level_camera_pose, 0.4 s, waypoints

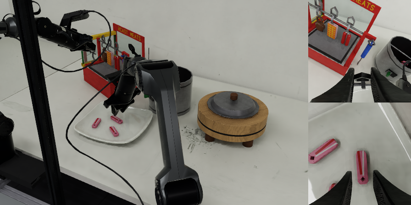R -126 652 1083, -28 91 31, 74 0 68, 27. L -225 455 1185, 55 54 63, 83 -30 -47, 21. Camera 711, 0 50 87, 100 0 0
R468663521472591531574500568027 L444614546555554563583470453021

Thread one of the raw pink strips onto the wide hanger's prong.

L445608546558549565582469451000
